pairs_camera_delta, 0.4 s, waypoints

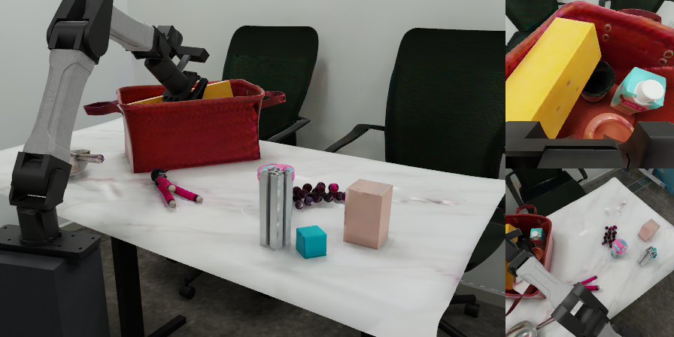R -163 -121 1408, 46 52 72, 75 21 -62, 45. Camera 432, -1 -95 -32

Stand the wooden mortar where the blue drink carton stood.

position x=+1 y=+15 z=+7 rotation rx=-0.4 ry=+0.4 rz=+0.3 grip=+1
